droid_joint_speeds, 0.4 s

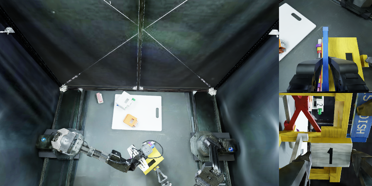R joints 55 38 15 -68 102 56, -154 -127 102, 84 53 -6, 4 5 100, 42. L joints -19 20 -4 38 57 -75, -65 -47 157, 38 -48 -79, -78 -63 0, 10. Camera -177 10 1254, 42 -2 -91, 2 -100 3

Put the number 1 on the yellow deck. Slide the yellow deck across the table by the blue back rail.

[-0.01, 0.00, 0.00, 0.00, -0.01, 0.01, 1.00, 0.00, 0.00, 0.00, 0.00, 0.00, 0.00, 1.00]
